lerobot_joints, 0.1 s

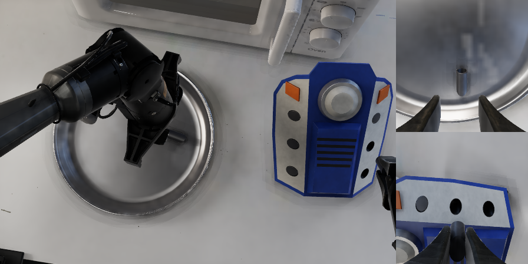R joints -8 64 -28 30 33 51, 248 -264 134, 52 21 -83, -83 -11 -54, 13. L joints -32 108 -71 -9 56 -113, 269 56 76, -4 -14 -99, 99 -16 -2, 33. Camera 83 -32 893, 22 4 -98, 18 -98 0
{"right_j1.pos": -8.5, "right_j2.pos": 63.5, "right_j3.pos": -28.0, "right_j4.pos": 30.2, "right_j5.pos": 33.5, "right_j6.pos": 51.2, "right_grip.pos": 13, "left_j1.pos": -32.1, "left_j2.pos": 108.5, "left_j3.pos": -71.3, "left_j4.pos": -9.2, "left_j5.pos": 55.7, "left_j6.pos": -113.1, "left_grip.pos": 34}

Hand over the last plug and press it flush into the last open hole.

{"right_j1.pos": -8.0, "right_j2.pos": 66.5, "right_j3.pos": -27.2, "right_j4.pos": 32.4, "right_j5.pos": 30.1, "right_j6.pos": 49.1, "right_grip.pos": 8, "left_j1.pos": -32.6, "left_j2.pos": 109.7, "left_j3.pos": -69.4, "left_j4.pos": -8.3, "left_j5.pos": 52.5, "left_j6.pos": -113.2, "left_grip.pos": 34}
